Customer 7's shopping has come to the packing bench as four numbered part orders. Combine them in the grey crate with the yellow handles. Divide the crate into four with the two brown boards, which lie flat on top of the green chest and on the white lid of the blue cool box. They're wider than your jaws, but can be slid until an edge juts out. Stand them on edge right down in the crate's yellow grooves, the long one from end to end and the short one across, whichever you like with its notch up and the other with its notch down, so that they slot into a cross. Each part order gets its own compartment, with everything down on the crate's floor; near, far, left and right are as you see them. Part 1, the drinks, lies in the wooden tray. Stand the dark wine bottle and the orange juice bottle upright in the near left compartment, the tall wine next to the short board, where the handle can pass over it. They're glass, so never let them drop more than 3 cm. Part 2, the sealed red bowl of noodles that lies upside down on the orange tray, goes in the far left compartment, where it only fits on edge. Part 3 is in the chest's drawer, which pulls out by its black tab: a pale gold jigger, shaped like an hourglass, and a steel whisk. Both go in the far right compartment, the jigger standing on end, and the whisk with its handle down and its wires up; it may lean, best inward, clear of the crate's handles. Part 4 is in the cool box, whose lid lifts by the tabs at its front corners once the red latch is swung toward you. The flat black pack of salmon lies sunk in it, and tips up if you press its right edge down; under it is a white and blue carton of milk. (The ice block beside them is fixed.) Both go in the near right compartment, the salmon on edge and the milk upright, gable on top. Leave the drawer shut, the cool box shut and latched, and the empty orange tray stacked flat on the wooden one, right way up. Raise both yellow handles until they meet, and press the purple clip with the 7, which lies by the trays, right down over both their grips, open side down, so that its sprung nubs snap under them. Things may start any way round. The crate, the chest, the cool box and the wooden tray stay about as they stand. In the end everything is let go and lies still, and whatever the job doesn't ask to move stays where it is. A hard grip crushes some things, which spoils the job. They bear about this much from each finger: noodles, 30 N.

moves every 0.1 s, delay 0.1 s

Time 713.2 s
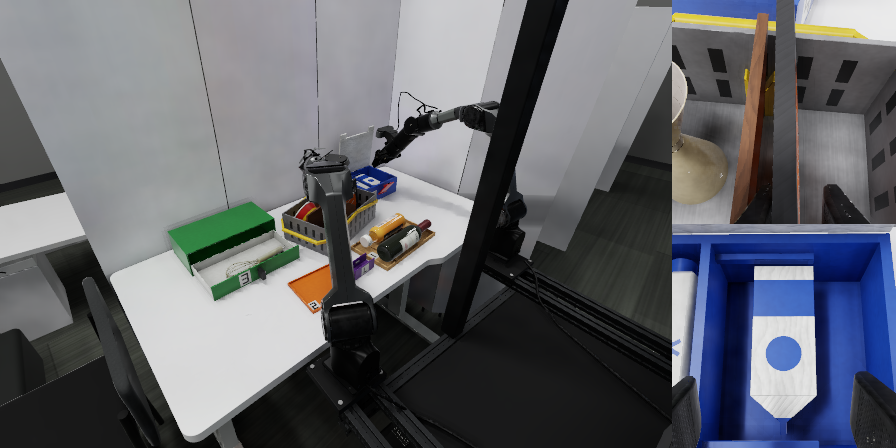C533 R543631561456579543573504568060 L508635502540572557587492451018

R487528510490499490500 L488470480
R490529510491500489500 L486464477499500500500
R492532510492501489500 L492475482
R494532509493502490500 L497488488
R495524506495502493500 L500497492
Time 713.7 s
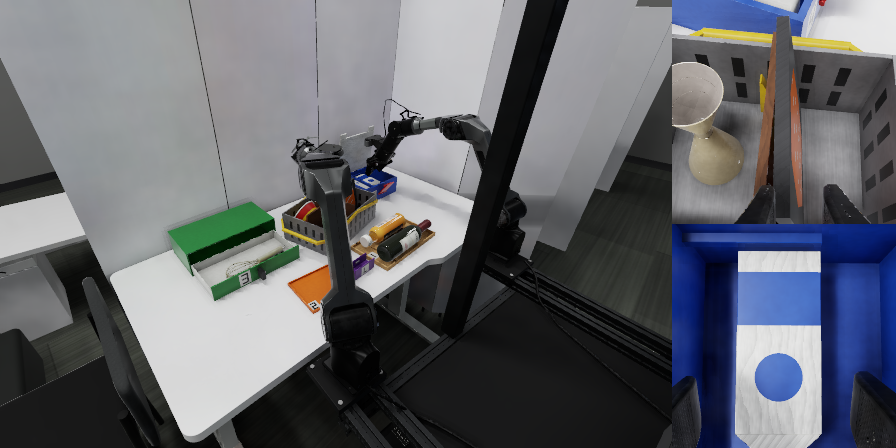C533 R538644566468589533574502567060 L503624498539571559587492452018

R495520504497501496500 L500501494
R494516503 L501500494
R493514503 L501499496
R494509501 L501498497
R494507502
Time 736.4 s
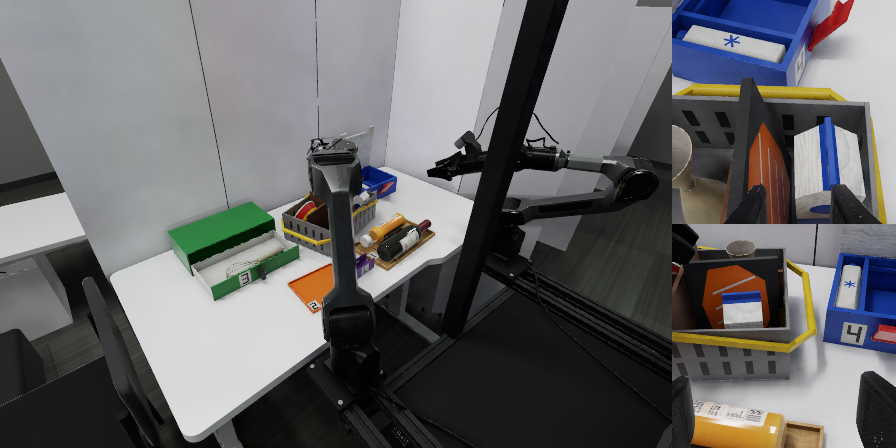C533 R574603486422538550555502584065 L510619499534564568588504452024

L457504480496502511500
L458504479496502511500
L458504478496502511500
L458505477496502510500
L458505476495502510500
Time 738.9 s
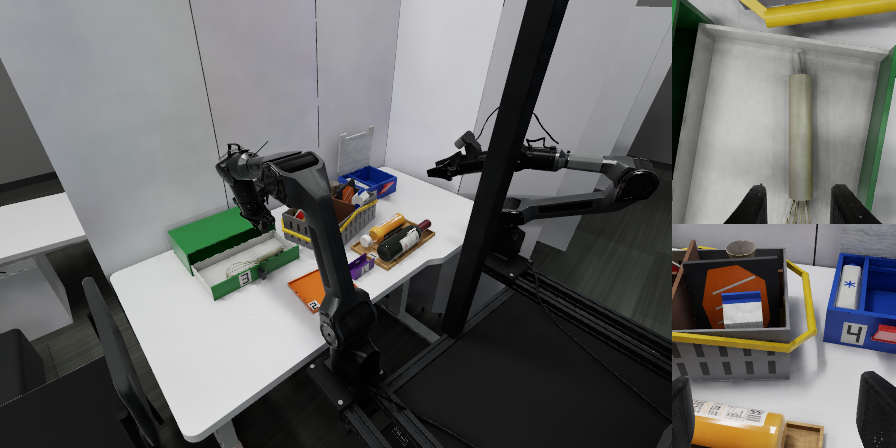C533 R574603486422538550555502584065 L449632447511595531578511439024

L492502488496501502500
L492502488497500502500
L491502489497500502500
L491502489497500502500
L493501492497500501500
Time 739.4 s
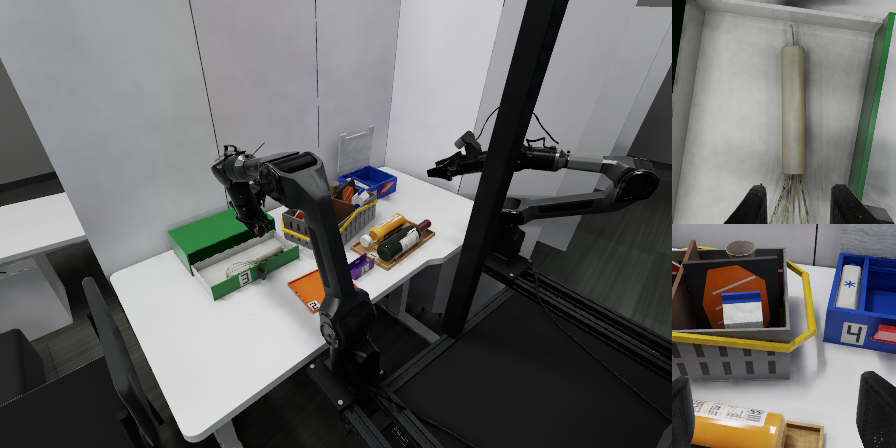C533 R574603486422538550555502584065 L447633443510596527578509438024

L495501494
L496500496
L495500497
L495500498
L495500498
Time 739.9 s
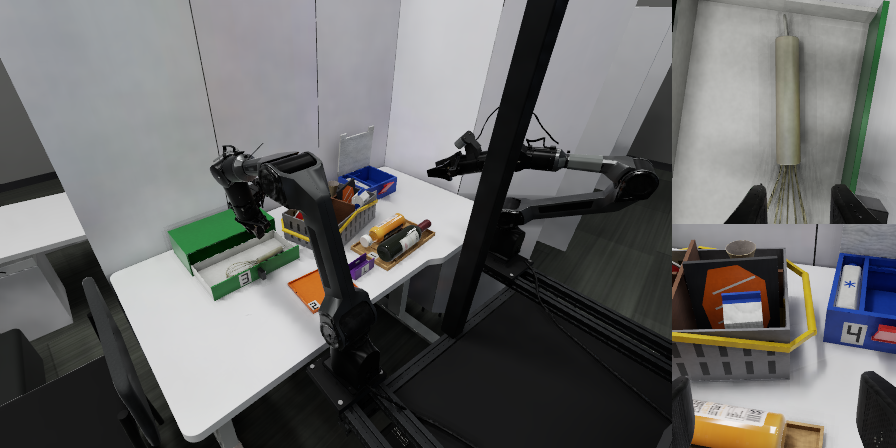C533 R574603486422538550555502584065 L447633442511596526578508438024

L496500499
L497500499
hold
hold
hold
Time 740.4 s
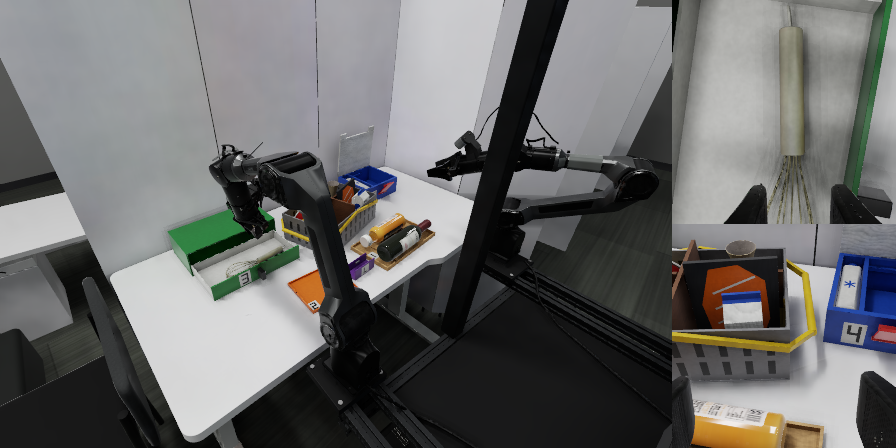C533 R574603486422538550555502584065 L446633441510596526578509438024

hold
L502515505501501500507
L503529510501501500507
L504534512501500500505
L505539515
L507539516
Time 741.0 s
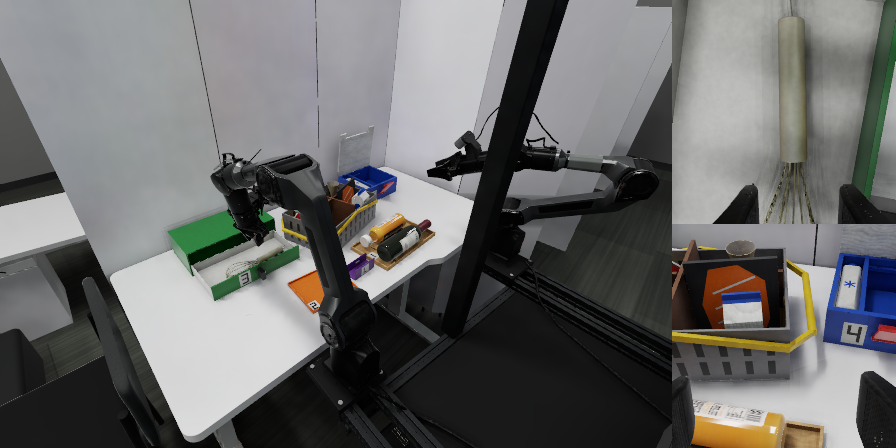C533 R574603486422538550555502584065 L445640442510596525578508437031

L507536515502500500500
L507532513
L507527512
L507523511
L506519509
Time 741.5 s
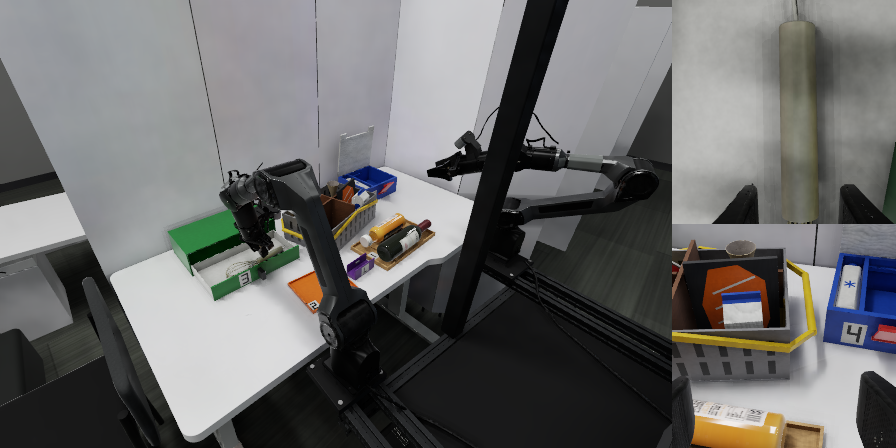C533 R574603486422538550555502584065 L446653446509596525577509437031

L506516507
L506514506
L506513506
L506512506
L506511506
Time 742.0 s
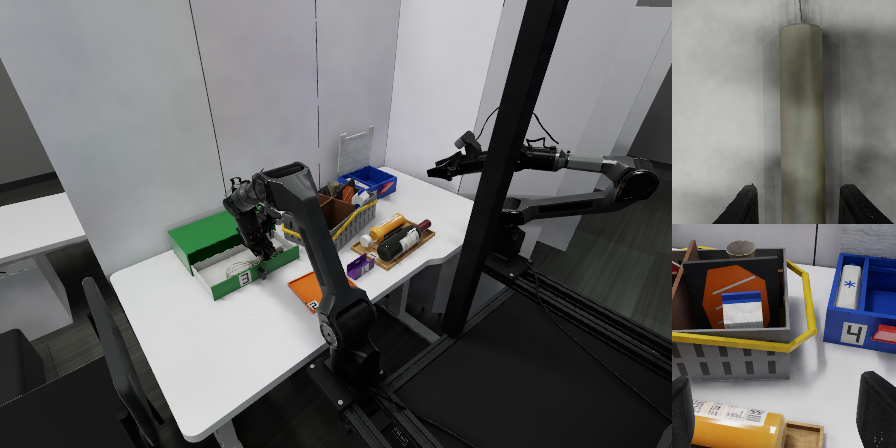C533 R574603486422538550555502584065 L447658448509596525577509437031

L506511506
L506509505
L505506504
L505503503
L505503503
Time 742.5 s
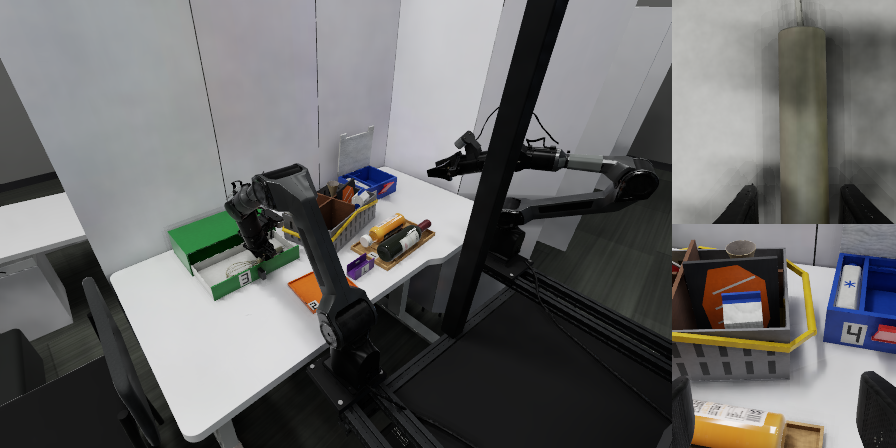C533 R574603486422538550555502584065 L447661448509596525577509437031

L505503503
L505503503
L504502502
L503501501
L501501501
hold
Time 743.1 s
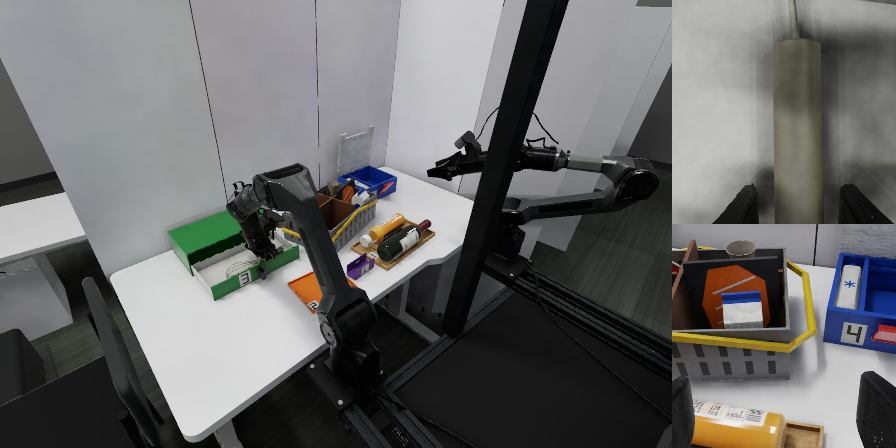C533 R574603486422538550555502584065 L448661449510596526578509438031

hold
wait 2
R488493502496499498500 L500499500500500501469
R477486504492499495500 L500500500500500501469
R472483505491500494500 L495485499500500500482
R474486505492502494500 L491471498499500500483
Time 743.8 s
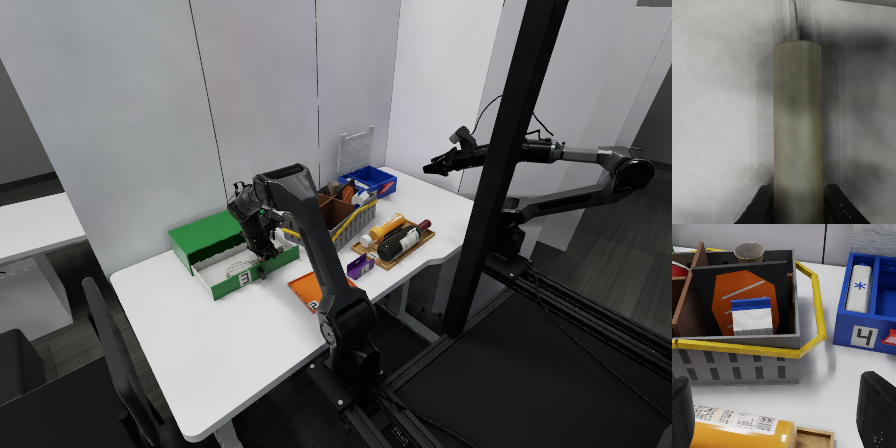C533 R570600487422542547553505585065 L448661449509596526577510437018

R478489506493503495500 L487460498499500500483
R476489508494504495500 L492451499500496498483
R472489508495505495500 L498449498501492497490
R473491507496505496500 L503454498502490496490
R471490507498506497500 L507462499502487494490
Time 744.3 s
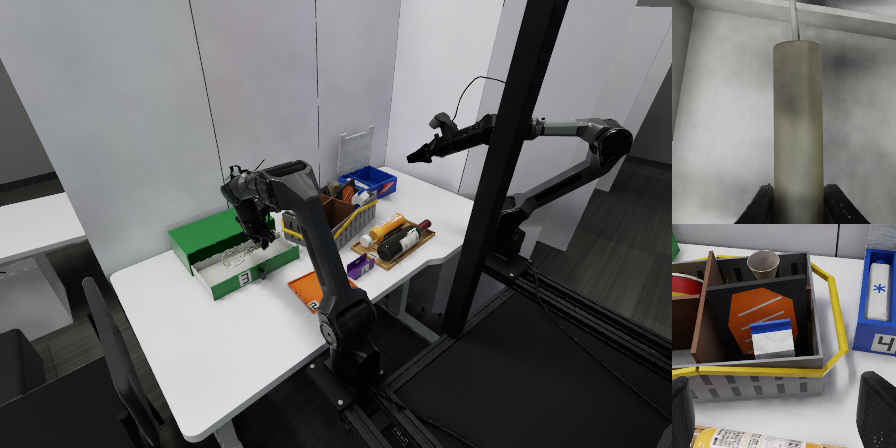C533 R558594489426550545556509582065 L447648451511596527580508440018

R468489507499507498500 L510468500502484493490
R470490506499507498500 L511474501503485493490
R469489506500507500500 L511477502503485492490
R467490505500507500500 L513481501503484492490
R467488503501507502500 L514483501502485491490
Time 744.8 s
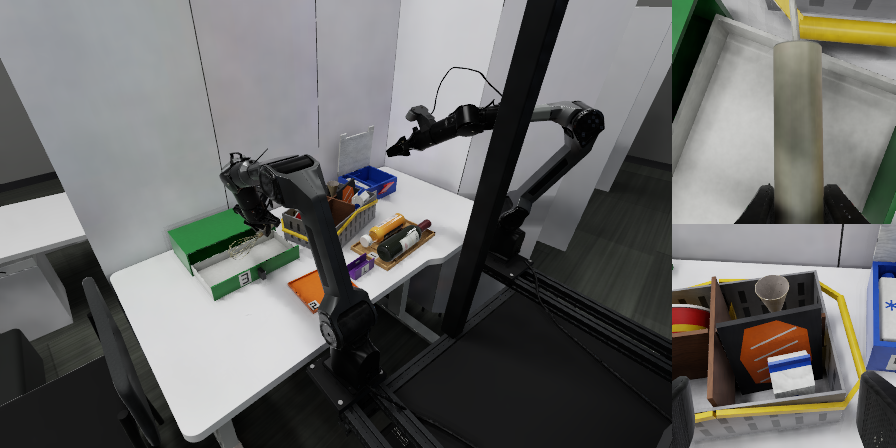C533 R541590491431553549562510578065 L451638452513593533591502459018

R465488501501508503500 L514483502502485491490
R464488499502508504500 L514483502503485491490
R462487498503508505500 L515483502503485491490
R476491500502506504500 L511487501502489494490
R477491498502506505500 L510487502502490494490
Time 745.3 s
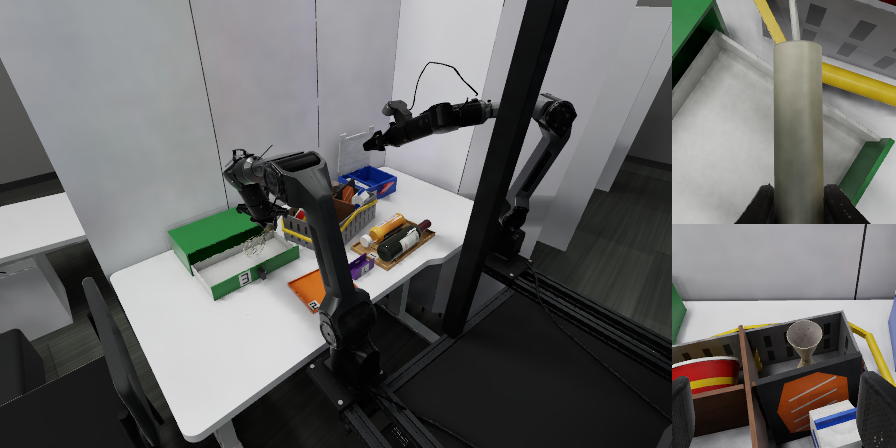C533 R526585489432549555567512573065 L455634452516591537597493476018

R473490495503506506500 L510487503502488493490
R466487491503507508500 L511485504502486491490
R465487489503507510500 L511484506503485491490
R466486486503506511500 L510485507503485491490
R467486485504506512500 L510486508503485491490
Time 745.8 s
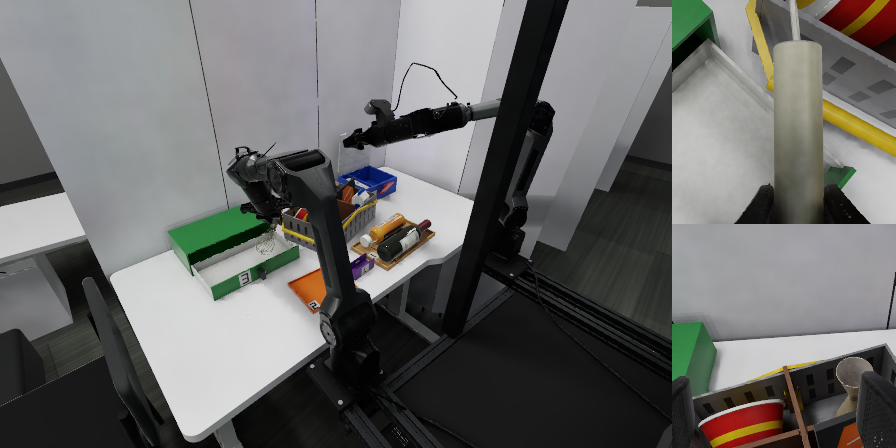C533 R512582484430540559569518570065 L459630454519589541598483492018

R478489491503505509500 L507488506502489494490
R491494498502504505500 L508487509502487491490
R501496503502503502500 L509486512503484489490
R504497505 L510485517503481486490
R504497504 L510484520503480485490
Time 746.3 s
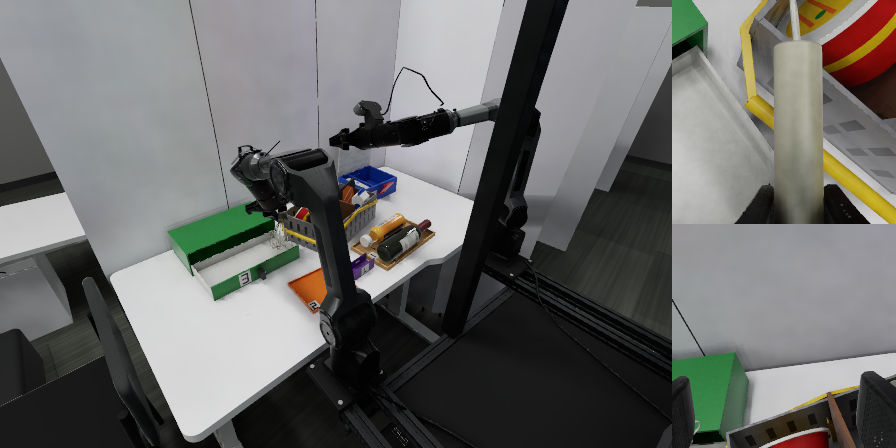C533 R504579479428532562569523568065 L463628457522586546595470510018

R504498504 L509483521503480484490
R504499503 L508483522503479484490
R502499502 L508485522503480483490
L508486522502480483490
L508486522502481482490
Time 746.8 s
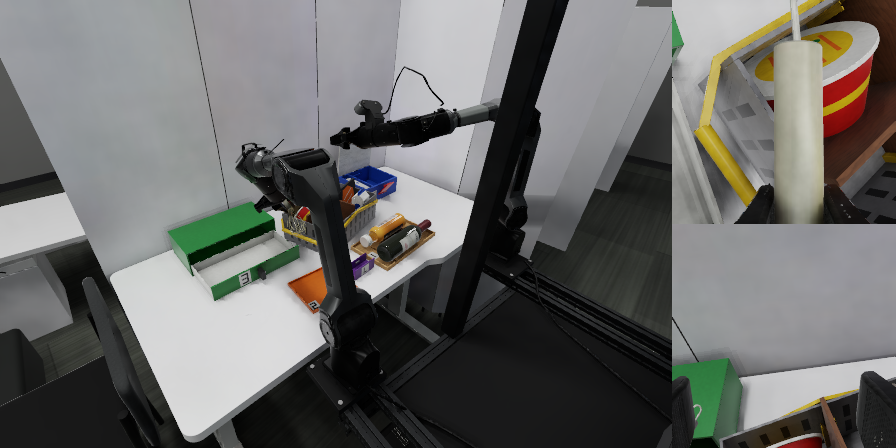C533 R504579480429531563570522567065 L468624464526580554580451534018

L508486522501481482490
L508485521501481481490
L508485521501481481490
L509485520501482481490
L509485520501482481490
